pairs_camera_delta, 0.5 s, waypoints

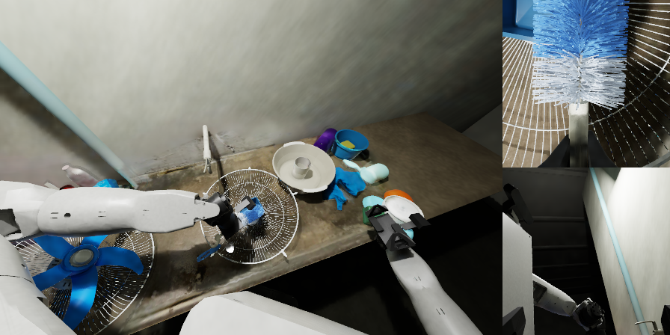R 412 159 484, -57 -59 -57, -6 -66 75, 89. L -67 214 578, 14 53 84, 60 63 -50, 11. Base. Head 15 52. Camera 730, 0 -61 -79

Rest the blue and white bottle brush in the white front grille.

R: position x=+0 y=+0 z=+0 grip=+1 | L: position x=+33 y=+28 z=+35 rotation rx=-1.3 ry=+2.6 rz=+5.1 grip=-10
